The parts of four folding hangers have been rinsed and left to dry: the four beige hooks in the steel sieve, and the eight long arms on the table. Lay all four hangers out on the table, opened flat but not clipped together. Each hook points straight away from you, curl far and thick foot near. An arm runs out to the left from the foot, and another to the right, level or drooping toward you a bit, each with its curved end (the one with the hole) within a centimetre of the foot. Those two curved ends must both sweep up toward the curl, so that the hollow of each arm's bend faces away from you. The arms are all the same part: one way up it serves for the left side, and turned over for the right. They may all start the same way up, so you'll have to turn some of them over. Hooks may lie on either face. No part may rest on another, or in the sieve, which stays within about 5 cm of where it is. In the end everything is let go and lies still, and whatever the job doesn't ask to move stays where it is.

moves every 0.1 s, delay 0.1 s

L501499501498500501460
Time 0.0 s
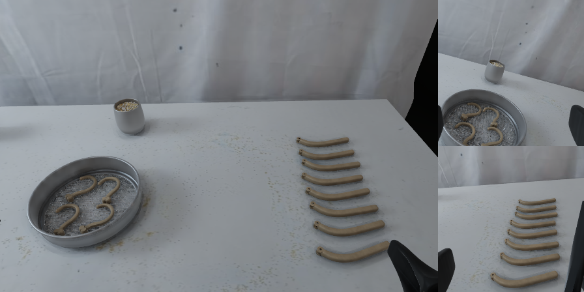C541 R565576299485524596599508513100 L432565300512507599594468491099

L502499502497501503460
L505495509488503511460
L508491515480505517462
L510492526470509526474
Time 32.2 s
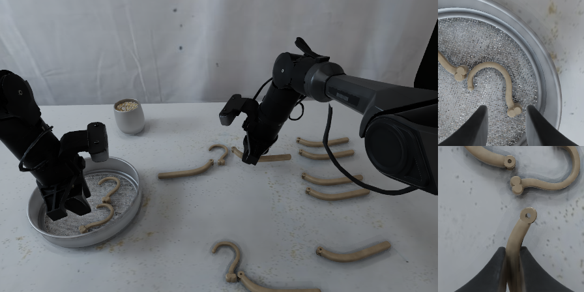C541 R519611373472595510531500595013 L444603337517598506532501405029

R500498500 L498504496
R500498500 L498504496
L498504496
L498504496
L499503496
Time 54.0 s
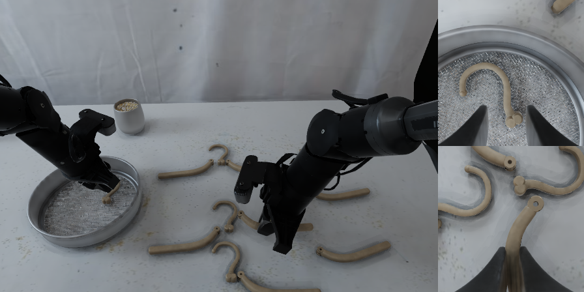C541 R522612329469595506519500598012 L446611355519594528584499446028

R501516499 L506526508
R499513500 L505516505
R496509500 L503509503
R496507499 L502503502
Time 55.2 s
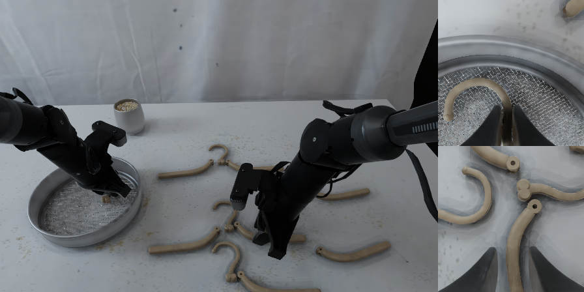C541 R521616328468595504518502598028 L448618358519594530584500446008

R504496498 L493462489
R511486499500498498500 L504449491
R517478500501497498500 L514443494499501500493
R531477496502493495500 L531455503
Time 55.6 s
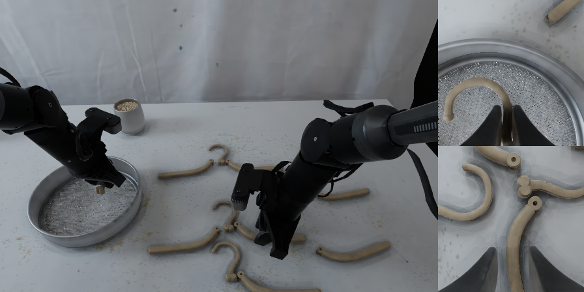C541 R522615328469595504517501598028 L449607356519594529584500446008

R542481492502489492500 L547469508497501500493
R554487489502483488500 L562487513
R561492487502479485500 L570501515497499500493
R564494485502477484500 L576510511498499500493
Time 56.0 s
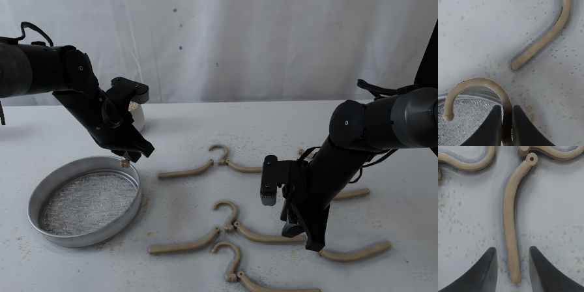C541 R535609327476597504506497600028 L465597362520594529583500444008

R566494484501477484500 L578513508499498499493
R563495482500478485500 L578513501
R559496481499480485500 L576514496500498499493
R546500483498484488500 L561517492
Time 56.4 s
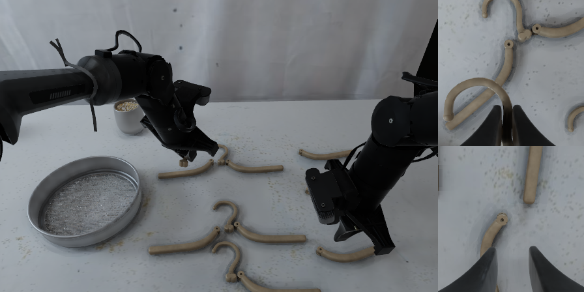C541 R557607323492600503479495598028 L496602366521593530584499445008

R535503486497488491500 L547519491
R521506491497492494500 L525518493
R513507494498496497500 L510517496498498501493
R507505496499498498500 L501511499
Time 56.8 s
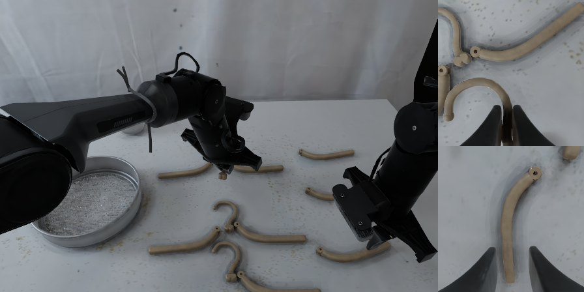C541 R565609321499600501469499595028 L509608363521593530584499445008

R505505497 L498505501
R504503498 L497500503
R504502499 L497498503
R504502498 L497498503
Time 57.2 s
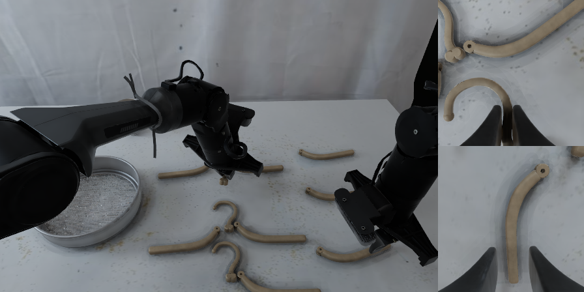C541 R565609320499600501468499595028 L509610362520594528584499446008

R504502498 L497498503
R503502498 L497498502
R502502499 L498498502
L499498501
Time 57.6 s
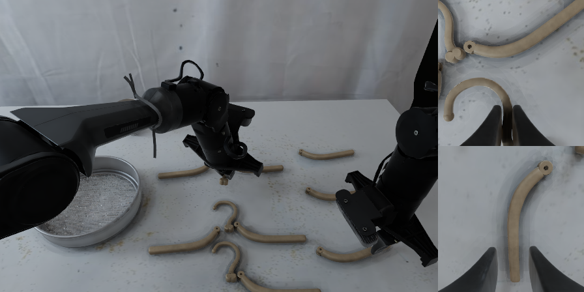C541 R566610320500600500468500595028 L509610362520594529584499446008

L499498501
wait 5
L500501500499499500493
R500502500 L499504500
R500507501 L498510501497496498493
R500512501499499500500 L497518501496494497493
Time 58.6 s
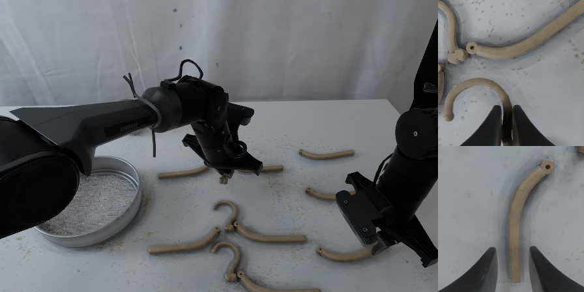C541 R566610320500600500468500595028 L508610363520594529585499447008

R500517501 L497520500496494497493
R500520501 L498522498496495498493
R500519500 L500522496496497499493
R499517500 L500522496497498499493
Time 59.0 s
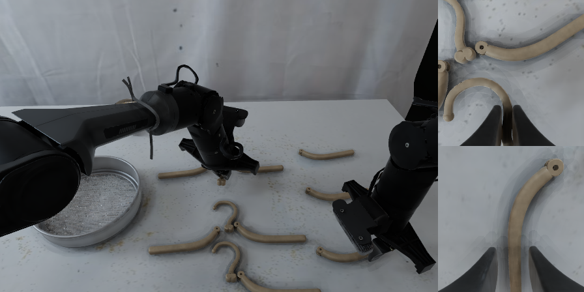C541 R566616320500600499467501594028 L507613364521593529587496452008

R499511500 L501519496
R499507501 L500516496
R499503501 L500512496497500500515
L500510495497500500515
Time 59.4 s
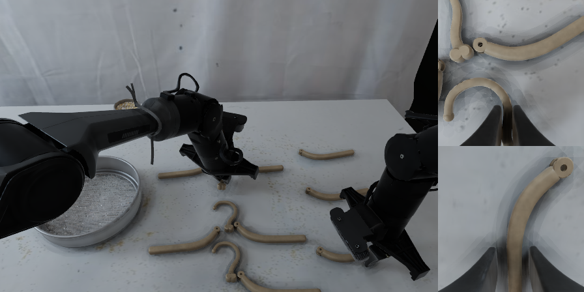C541 R566620320500600499467501594028 L507616365521593529588495452009

R499499500500500500471 L500510495497500500511
R499499500500500500471 L500509495
R499498501501500500485 L500504495
R499498501501500501489 L499498495499500500500
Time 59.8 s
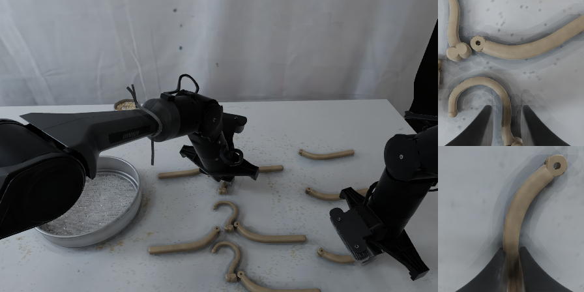C541 R566620320500600500467501594012 L508617364521593528588494453021

R499492503501500501489 L496488492498499500500
R499485504501500500489 L493478489497498499500
R496470505502505502490 L492463486494494495500
R493457505502509504490 L491455484492490490500
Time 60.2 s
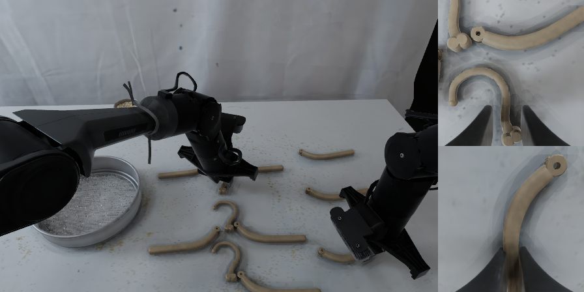C541 R566618320500600500466500594012 L507614362522594526588493454021

R482450502501519510490 L491447481487485484511
R473448500500528516490 L492443479484482479511
R458452501497542525490 L495437474480481475505
R448454503495551531490 L497432471479482472500
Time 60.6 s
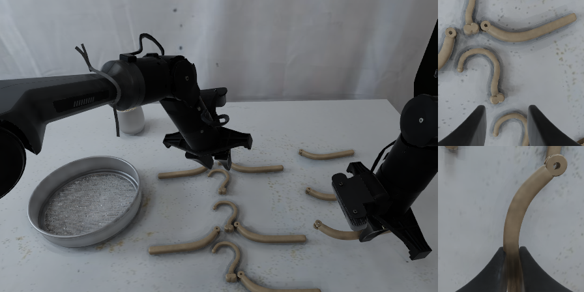C541 R561605321490600502486497599012 L504598357534592520592472471032

R441451507490556537490 L500428468479484470500
R439445510487557540490 L501427467479486468500
R440435513483555543490 L501425466480488467500
R442428514481552545490 L501423466481489466500
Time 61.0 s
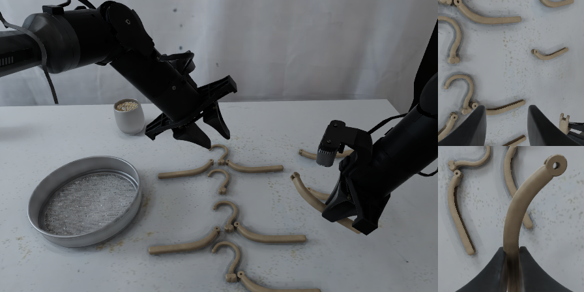C541 R543591323457590507544514589012 L503575349560579511579439499032

R447417514478547548490 L499422468483491464500
R451409514477543551490 L498421469485491463500
R458400511475536553490 L495423473487492463500
R464394508474530554490 L494423477490492463500
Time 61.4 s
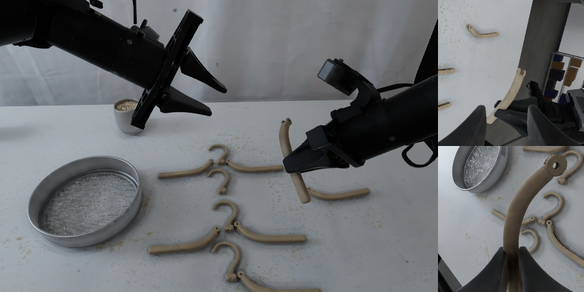C541 R526568328426564520565561546012 L503551341585551511548415522032

R470394503474521553490 L496432482493493467500
R474397499476515551490 L498440486495494470500
R476415496481508541490 L503457490497496478500
R475431495486502532490 L508470494498497484500
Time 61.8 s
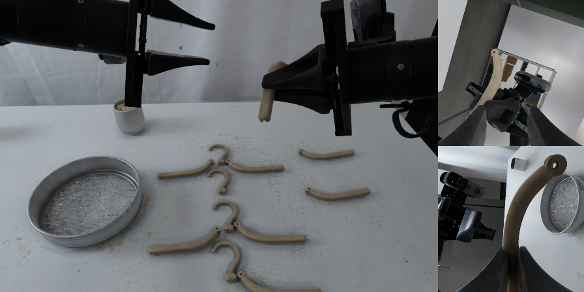C541 R517538331408525531529595508012 L501531337596520517514407533032

R476455494493498520490 L510483497500498491500
R479471495497497511490 L512490497501500495500
R486483497500498506490 L510494496
R491489499501499503490 L507495495
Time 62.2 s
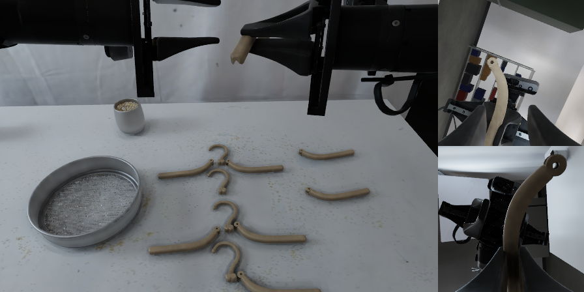C541 R509526329405509529509600497011 L504526337597511521503406535032

R495491500 L505496496
R497491500 L503496497
R498491500 L503496497
R498491500 L503496497
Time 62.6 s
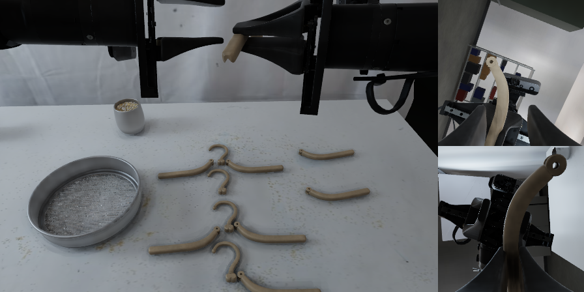C541 R509526329405509529508600497011 L505526337597511520503406535032

R498491500 L503496497
R499493500 L502497498
R499496500 L501498498
R499498499 L501498499
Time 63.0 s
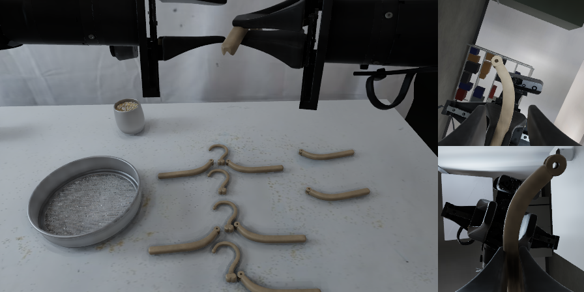C541 R508524329405507529507600498011 L505525337597510520503406534032

L501499499
hold
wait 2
L502499501499500501500
L503499502498499501500
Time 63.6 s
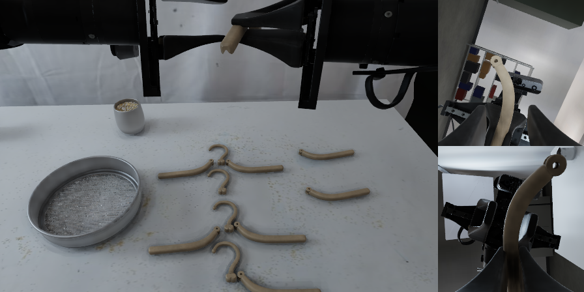C541 R508524329405507529507600498011 L505525337598510520502406533032

L509501505497499501500
L513506507496498502500
L517508508497498502500
L517508508498498501500
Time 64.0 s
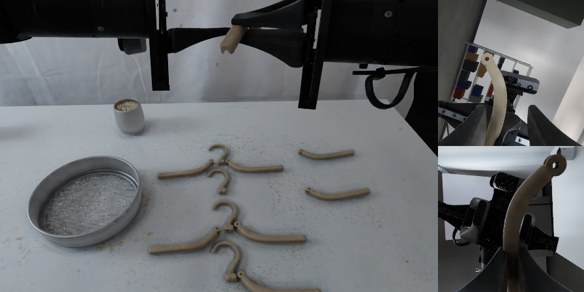C541 R508524329405507529507600498011 L509523337598509519502406535032

L513507507
L508506506
L503504505499498501468
L501502504499498501468
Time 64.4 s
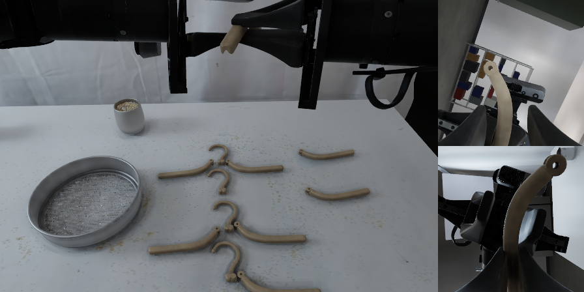C541 R508524329405507529507600498011 L513525338598510520503407536025

L500502504499499501483
L500502504499499500488
L500502504499499500488
R500502499 L500502503499499500488
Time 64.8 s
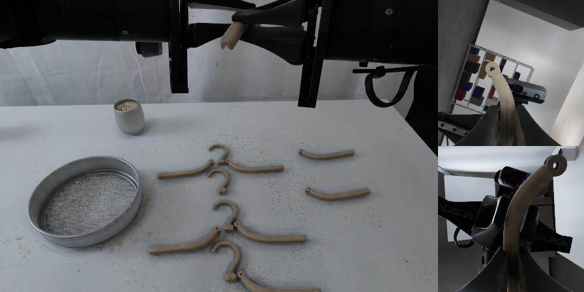C541 R508523330405506530505600497011 L513525338597510520503406535013

R500502499501500499519 L500502503
R500502499501500499519 L500501502
R500502499500500500515 L500501502
L499500500500500500489
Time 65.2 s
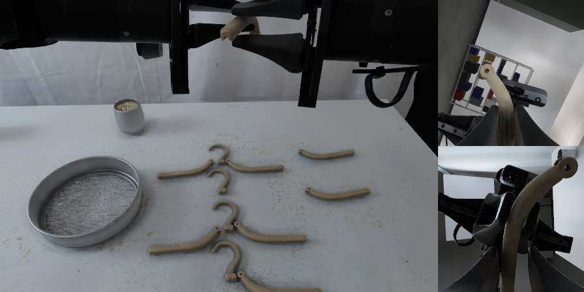C541 R508524330405506530506600499028 L513525339597511520503407536012

R503500497499500500500 L496499498500500500489
R507499496 L493499496500501500489
R514500493 L486499493
R521503492499500499500 L480499489501502501490
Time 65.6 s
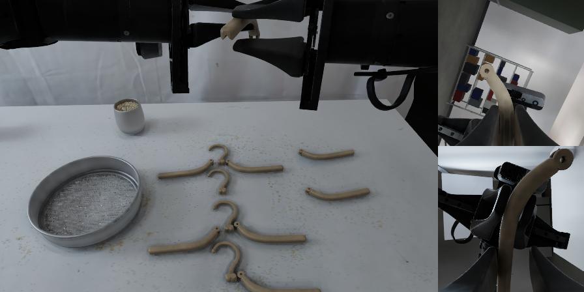C541 R509524329405507529507600499029 L513526339597511521502407537011

R522510499502501494500 L479503489504502503490
R519516507505501490500 L482507490507502506490
R515530515513498481500 L490526498512503513490
R513541520519494473500 L496543505516503519490
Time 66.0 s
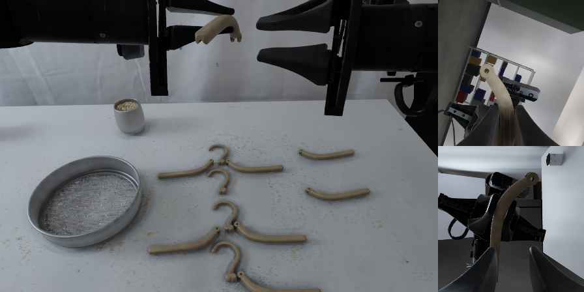C541 R515528329406513530515599503029 L507527339597513521505406534011

R518560526525488463500 L497560509523506527490
R525572530528484457500 L496572513528508532490
R535580531530478453500 L493578514533512536490
R542583530530474452500 L490577515535515537490
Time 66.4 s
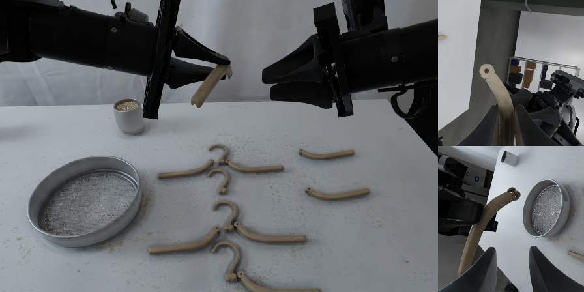C541 R520547336413542524548581534029 L506544341592534520533406510011

R552581528528469452500 L486575514536519537490
R559579527526465453500 L483572514536522537490
R568575527523461454500 L480568514535526537490
R573572526520458455500 L478566515534528537490
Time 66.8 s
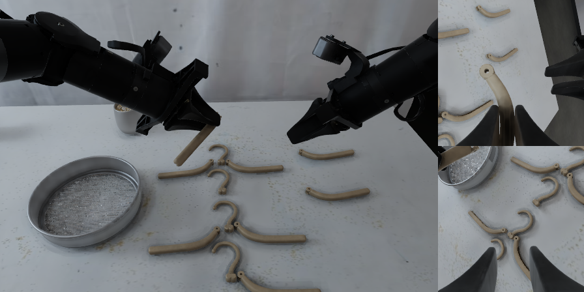C541 R536573343436576513557535575029 L501568345576562520564430468011

R578566524515454456500 L477564515533531536490
R581560523512452457500 L477562515532533535490
R577550521507455463500 L481559512527532531490
R572542519504459468500 L484558509522530528490
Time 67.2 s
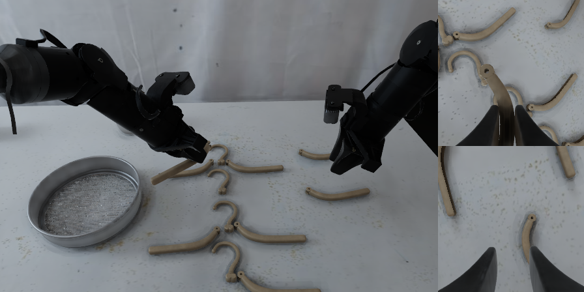C541 R559595350473596503515501599029 L495588350556580521565474428011

R555533515501470476500 L489552503515524521490
R541527512500479483500 L493547498509518515490
R524520508500489490500 L496536496505511509490
R513516506501495495500 L498527495502506505490
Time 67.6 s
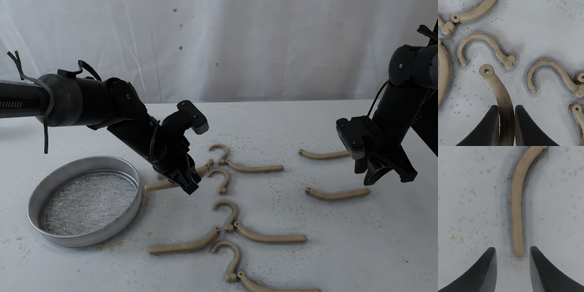C541 R576606353498600499480501598029 L492604351544587522547499412011

R507510505 L498517495501503503490
R504508503 L498511496
R504506501 L498507496
R503505501 L499505496
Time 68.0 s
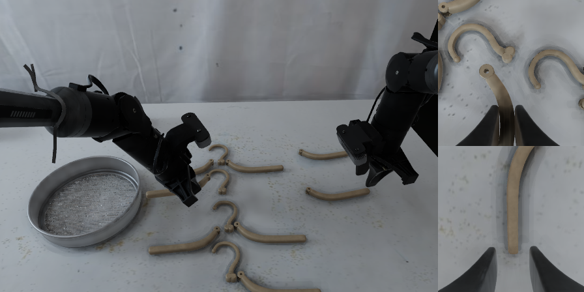C541 R577608355500600500476500597029 L492608351542588522544502410011

R503505501 L498505496
R503505501 L498505496
R503503500 L498505496
R503502500 L499504497
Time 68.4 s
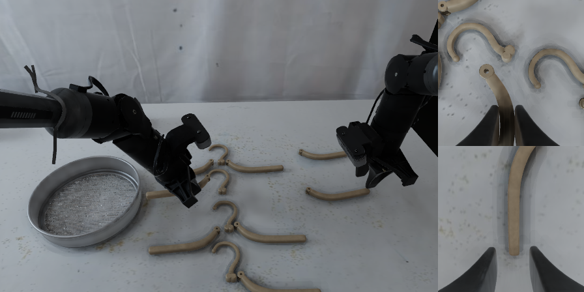C541 R577609355500600500476500597029 L492609351542588522544502410011

R502501500 L499502498
hold
hold
hold
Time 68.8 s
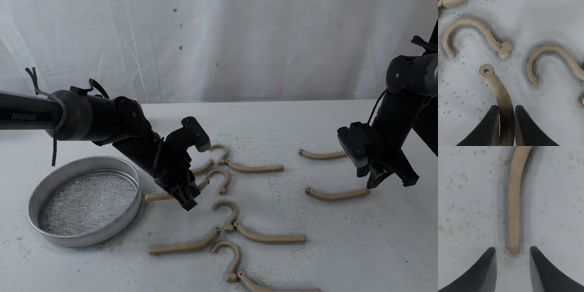C541 R578609355500600500476500597029 L492610350542588521544501410011

hold
R500504500 L501500501
R500507500 L502500502500501500490
R500516500499500501500 L505503504501503500490
R500523500 L509504506502505499490
R500526500 L509506505502506499490
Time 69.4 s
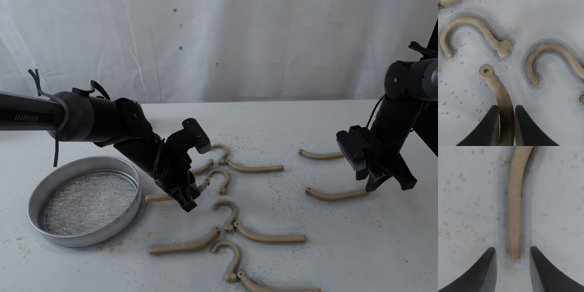C541 R578614355500600499477501597029 L492612350542589521541502409011

R499526500 L508506504502505499490
R499518501 L506508503501503499490
R499511501 L504510503
R499505501 L505506504
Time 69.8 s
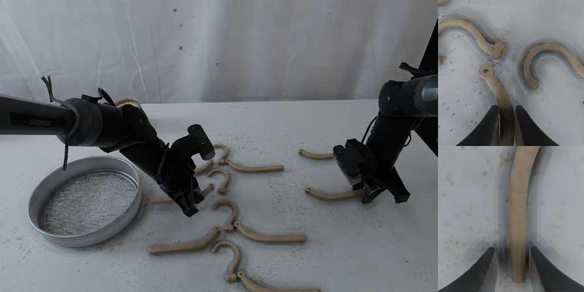C541 R579620354500600499477501597029 L494615350543588519538502407011

R499505500 L507501505501499499490
R498504500500500500470 L506499504
R498503500500500500470 L505498504
R498502499499499500484 L503499504
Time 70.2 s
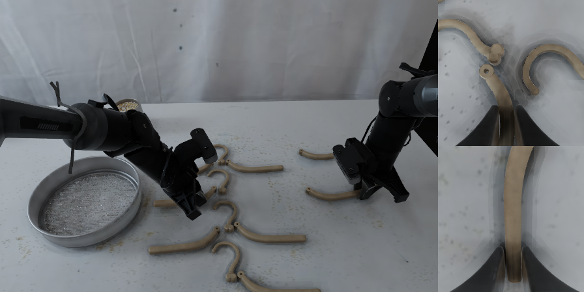C541 R579620355500600501477499597014 L495616350543588519537502407011

R498501498499499501489 L502500504
R498495498499499501489 L502499503501500499518
R498489498499500500489 L502498503500500499518
R493478499499502502490 L502498502500500499513
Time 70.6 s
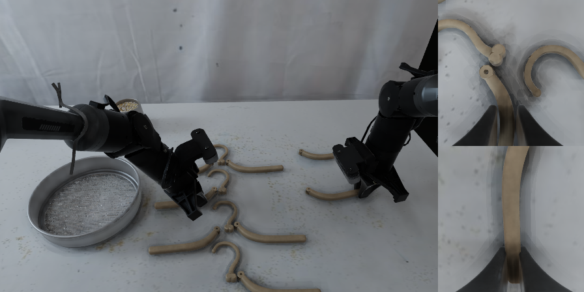C541 R579620355500600501477499597011 L495617351543588520538502407021

R488467501501504504490 L502498502
R474462501502511508490 L499493501
R461462499502517512490 L497489500
R443462495501526519490 L490480496498497499500
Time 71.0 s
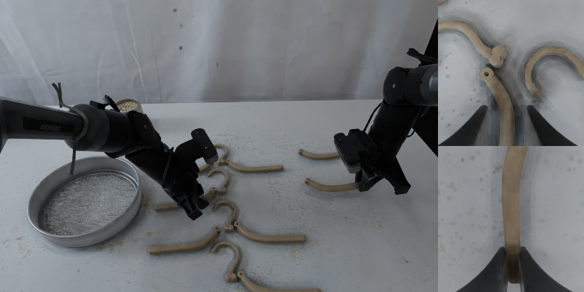C541 R575612355495600501488498599011 L495617351543588520538502407028

R428460493500532525490 L485471493496495497500
R417452491496537530490 L478458492492485492500
R412446489493540534490 L474450492488477487500
R412438485489540536490 L473438491482466478500
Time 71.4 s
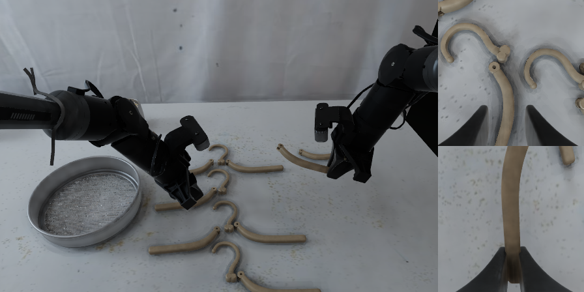C541 R555601354473596506522500598011 L491608350546586521546497411028

R413434482486538538490 L473429491478459472500
R417428477481535539490 L474422487475457467500
R420425473478532539490 L475419485474457464500
R425420468474529540490 L477418480475460461500
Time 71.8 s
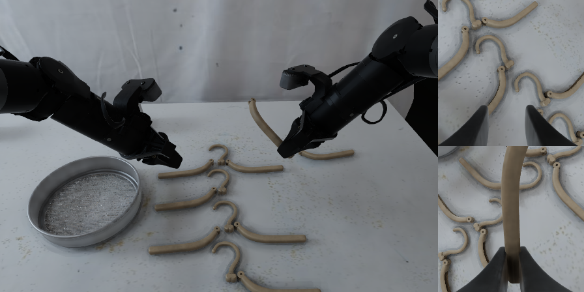C541 R528582348442581511557530577011 L482585348560575528573462443028

R429417464471526540490 L478417477475463459500
R436413459467521541490 L479416473476468457500
R442410456465517541490 L480415469477471456500
R451409452463511540490 L484416464479477456500
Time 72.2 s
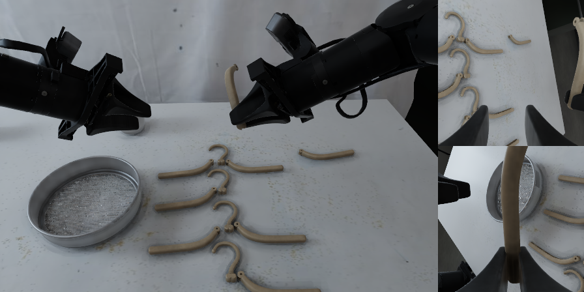C541 R507557338417555511554574540011 L474558342574553541561422489028

R457409449462508539490 L486417460481480456500
R464417451465503535490 L495425458484488459500
R469425455468500531490 L502433458486493462500
R472442465476497523490 L511451464489500471500
